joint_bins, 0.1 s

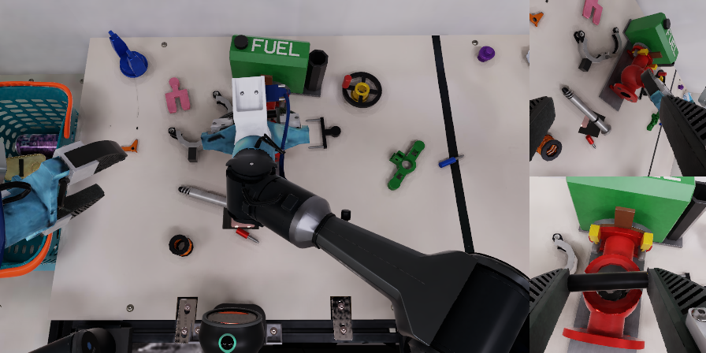R joints 52 109 -77 -54 46 84, 390 0 118, 72 0 -69, 5 -100 5, 64. L joints 22 56 -41 -50 62 5, 258 218 206, 60 -48 -64, 33 -58 75, 93. Camera 106 -15 709, 28 1 -96, 0 -100 -1

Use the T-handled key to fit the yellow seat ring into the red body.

128 129 130 126 127 132 61 128 128 128 128 128 128 255
